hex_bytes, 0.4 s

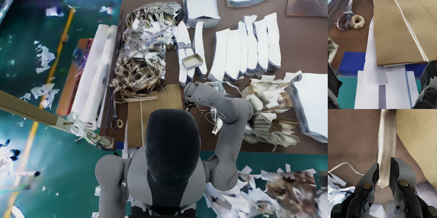R 172 1094 407, 0 100 -1, -85 1 53, 16. L -252 1095 86, 3 17 99, 100 -1 -3, 121. Camera 1166, 0 94 33, 100 1 0

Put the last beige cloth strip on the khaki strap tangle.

81C9785646B38AAA5AFFF800800800800800800000
